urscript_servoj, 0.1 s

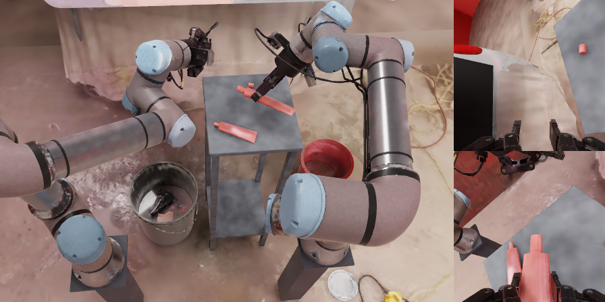R joints 77 -111 107 -72 -58 112, 337 -151 1002, -8 56 -83, 76 -50 -41, 38. L joints 34 -97 118 -162 -73 -117, 496 -11 1026, 66 -45 -59, -61 12 -78, 36. Camera -396 54 1892, 52 -9 -85, -10 -99 4
servoj([1.3395, -1.9349, 1.8677, -1.2643, -1.0144, 1.9613]) # right
rq_move(144) # right
servoj([0.5873, -1.6939, 2.0538, -2.8295, -1.2723, -2.0391]) # left
rq_move(150) # left

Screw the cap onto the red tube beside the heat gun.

servoj([1.4702, -2.0365, 2.1347, -1.8671, -1.1027, 1.9906]) # right
rq_move(255) # right
servoj([0.7063, -1.6232, 1.9127, -2.6182, -1.3766, -2.0060]) # left
rq_move(151) # left
